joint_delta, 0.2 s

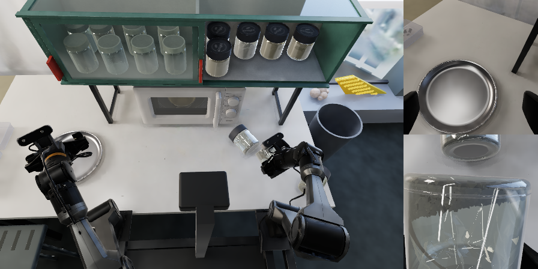R joints -18 58 -30 17 52 -55, 191 -297 115, 32 14 -94, 48 -88 4, 84. L joints 38 31 -44 0 50 0, 165 406 289, 71 45 -55, 55 -84 1, 98. Camera -197 -5 918, 54 -3 -84, -1 -100 2

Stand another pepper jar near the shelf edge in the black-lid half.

R497452478573468632460 L500500500500500500501
